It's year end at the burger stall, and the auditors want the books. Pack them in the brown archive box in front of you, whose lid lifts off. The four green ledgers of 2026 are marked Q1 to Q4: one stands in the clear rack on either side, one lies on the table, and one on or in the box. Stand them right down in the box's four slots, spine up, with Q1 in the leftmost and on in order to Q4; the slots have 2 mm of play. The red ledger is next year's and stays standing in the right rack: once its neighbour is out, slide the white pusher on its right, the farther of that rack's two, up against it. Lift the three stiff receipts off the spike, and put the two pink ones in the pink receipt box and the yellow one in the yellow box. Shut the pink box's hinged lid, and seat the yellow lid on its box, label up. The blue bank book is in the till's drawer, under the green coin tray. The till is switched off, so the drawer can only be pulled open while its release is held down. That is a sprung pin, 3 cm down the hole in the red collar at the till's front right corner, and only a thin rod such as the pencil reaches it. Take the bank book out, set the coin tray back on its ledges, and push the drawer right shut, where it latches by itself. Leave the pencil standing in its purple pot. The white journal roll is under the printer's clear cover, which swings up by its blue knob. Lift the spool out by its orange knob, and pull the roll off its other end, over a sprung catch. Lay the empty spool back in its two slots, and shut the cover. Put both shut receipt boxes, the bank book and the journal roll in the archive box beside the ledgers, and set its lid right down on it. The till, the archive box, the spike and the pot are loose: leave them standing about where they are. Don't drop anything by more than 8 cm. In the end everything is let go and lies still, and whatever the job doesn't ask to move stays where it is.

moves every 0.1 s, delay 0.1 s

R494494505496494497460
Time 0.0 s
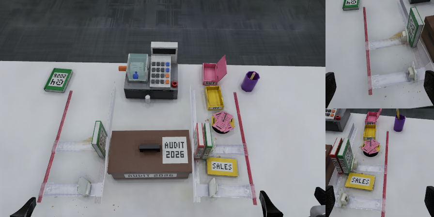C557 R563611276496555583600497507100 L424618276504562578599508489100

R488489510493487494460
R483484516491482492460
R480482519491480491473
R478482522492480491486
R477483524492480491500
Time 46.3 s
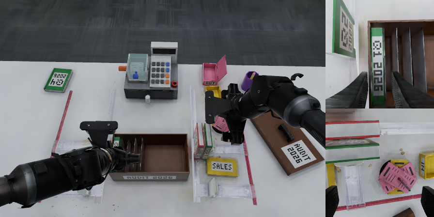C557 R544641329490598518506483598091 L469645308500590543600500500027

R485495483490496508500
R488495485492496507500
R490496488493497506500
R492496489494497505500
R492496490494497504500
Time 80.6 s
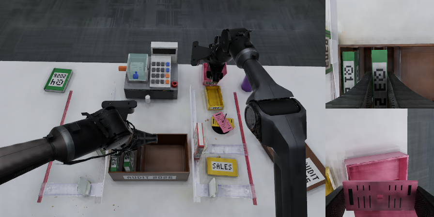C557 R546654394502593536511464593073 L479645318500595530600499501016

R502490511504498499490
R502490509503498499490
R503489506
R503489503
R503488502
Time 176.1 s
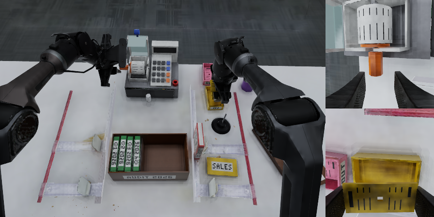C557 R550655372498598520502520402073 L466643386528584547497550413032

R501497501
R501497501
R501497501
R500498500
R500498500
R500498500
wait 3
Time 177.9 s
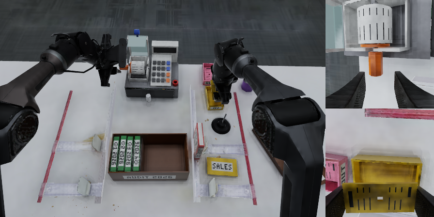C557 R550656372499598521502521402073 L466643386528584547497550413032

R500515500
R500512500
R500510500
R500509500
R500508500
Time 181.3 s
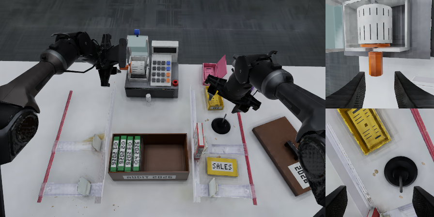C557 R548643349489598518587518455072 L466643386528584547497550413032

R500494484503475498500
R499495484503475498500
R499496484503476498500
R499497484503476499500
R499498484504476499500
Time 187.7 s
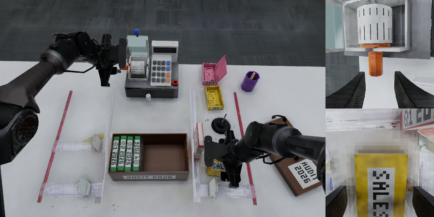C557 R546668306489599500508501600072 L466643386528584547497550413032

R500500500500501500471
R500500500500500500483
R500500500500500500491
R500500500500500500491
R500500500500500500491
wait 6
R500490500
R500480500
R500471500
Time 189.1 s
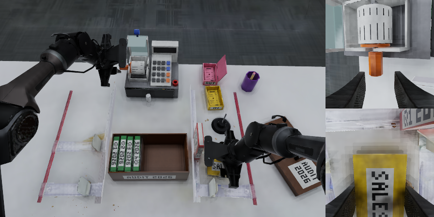C557 R546667306489599500509501600052 L466643386528584547497550413032

R500466501
R501460503500502500490
R501455505500505500490
R501452508500510500490
R502452510501514500490
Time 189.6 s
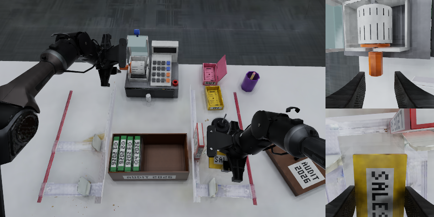C557 R546652308488599501514501599052 L466643386528584547497550413032

R504454514500519499490
R505455518500523499490
R506461522500525499490
R506466525500525499490
R505474528500525499490
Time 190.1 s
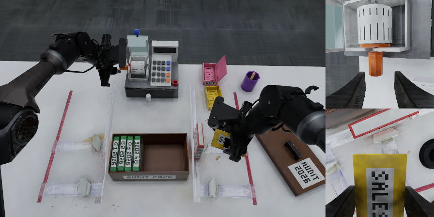C557 R546638315489599504540501592052 L466643386528584547497550413032

R505482531500525500490
R504489534499525500490
R504493537499525500490
R504495538499526500490
R504497538500525501490
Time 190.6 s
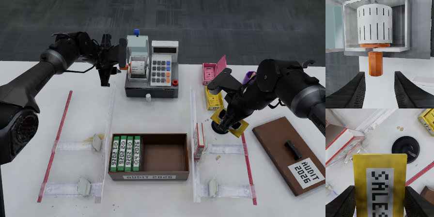C557 R547633331491599506572502569052 L466643386528584547497550413032

R503499538500525501490
R503500540501525501490
R503503541501525501490
R503506543501524501490
R502504533502517501490
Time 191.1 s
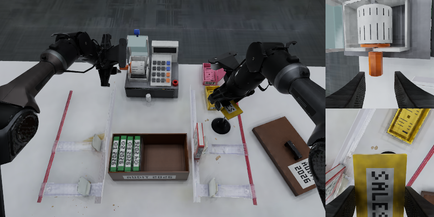C557 R547636346491599507590505543052 L466643386528584547497550413032

R501508532502515501490
R500511535503514500490
R500514540504516500490
R500518540504515500490
R500518538504513501490
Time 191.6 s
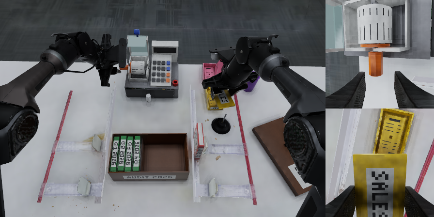C557 R548643359492599508598506521052 L466643386528584547497550413032

R499516534504511501490
R499513529504509500490
R500505521504506500490
R500504516504504499490
R500503513504503499490
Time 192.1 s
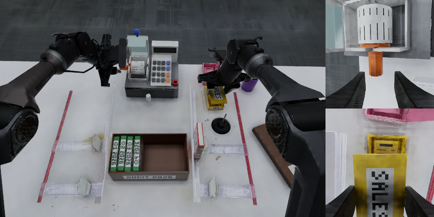C557 R547653369492599510600507506052 L466643386528584547497550413032

R500504512503502499490
R500503512503502500490
R501501511503501500490
R501500511504501500490
R500500510504501500490
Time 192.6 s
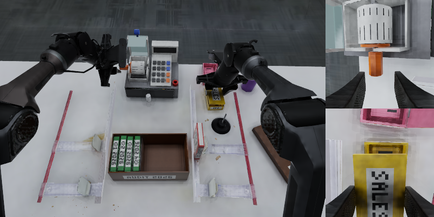C557 R547657370493599510600507505052 L466643386528584547497550413032

R500500511504502500490
R500499509503501500490
R500496508503501499490
R500493507503500499490
R501492507503500499490
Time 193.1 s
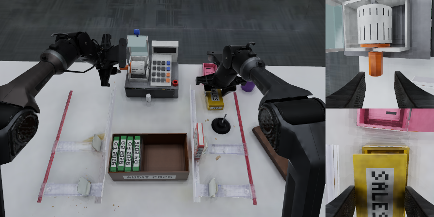C557 R547660371493599510600507503052 L466643386528584547497550413032

R501492507503500499490
R501492506503500499490
R501494504
R500496503
R500496502
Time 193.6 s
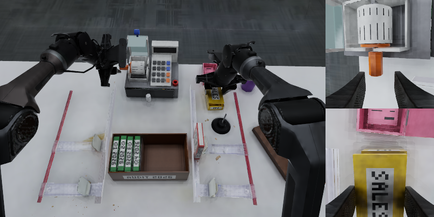C557 R547659373493599512600506503052 L466643386528584547497550413032

R500496502
R500497501
R500498501
R500498501
R500498501
R500498500
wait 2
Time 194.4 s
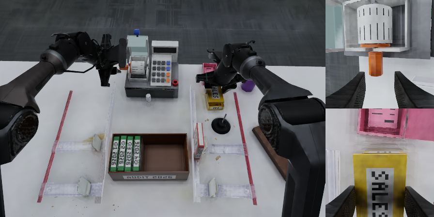C557 R547658373493599513600506503052 L466643386528584547497550413032

hold
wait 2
R500506499
R500510499
R500514499
R500517499
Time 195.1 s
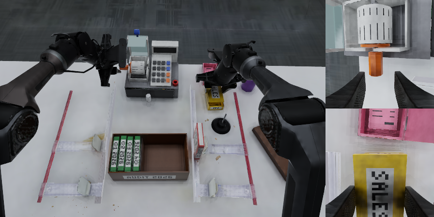C557 R547658374493599514600506503052 L466643386528584547497550413032

R500515498
R500513497
R500511497
R500509497
R500509494
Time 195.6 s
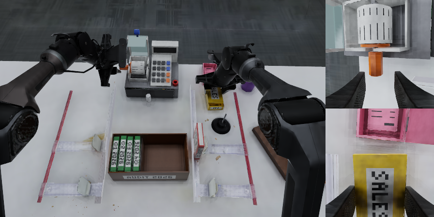C557 R547660374493599515600506503052 L466643386528584547497550413032

R500509490
R500508492
R500504495
R500502497498499500490
R499502497496499500490
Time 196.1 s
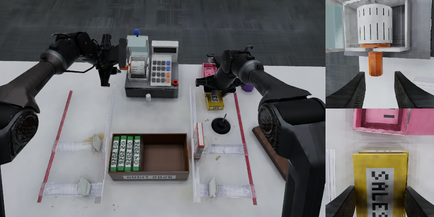C557 R547662372494599514600506502052 L466643386528584547497550413032

R499502497496500500490
R500503497497500500490
R503504497
R506504497
R506504497
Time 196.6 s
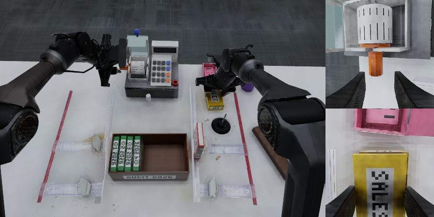C557 R547661372494599513600506503052 L466643386528584547497550413032

R507504497
R509504497
R509504496
R506504496
R503504496
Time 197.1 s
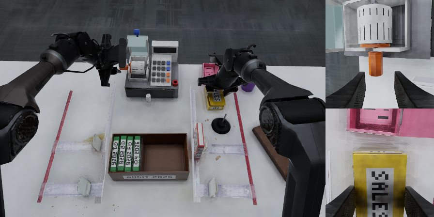C557 R549661373494599513600506503052 L466643386528584547497550413032

R503505496498500497490
R503507496498500494490
R503506496498500495490
R502506496498500497490
R501506496497500499490
R501506496
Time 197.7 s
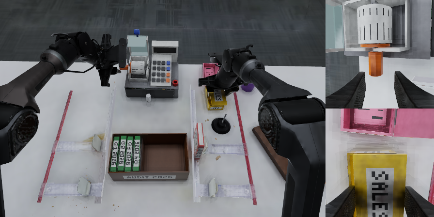C557 R550662373498599513600502503052 L466643386528584547497550413032

R501506496
R501505496
R501505496
R501505496
R501504497
R501504497
R500504497
R500504498
R500504498
R501503498
R500503498
R500503498
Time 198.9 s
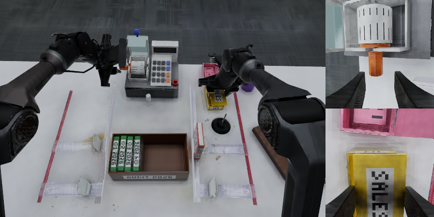C557 R550662372498599512600501503052 L466643386528584547497550413032

R500503498
R500503498
R500503498
R501502498
R500502498
R500502498
R500502498
R500502499
R501502499
R500502499
R500502499
R500502499
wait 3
R500494500
R500486501
R497480502501500501490
R495475505503500502490
R493478507505500504490
R491481509506500505490
R489483510507500507490
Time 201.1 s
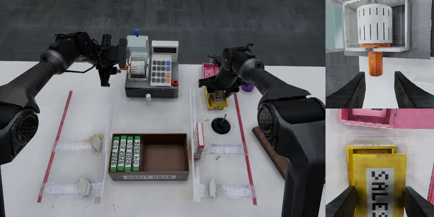C557 R550662371498600509600502502052 L466643386528584547497550413032

R488484510507500507490
R490484510507500506490
R492484510507499504490
R493484509506499503490
R494484509506499502490
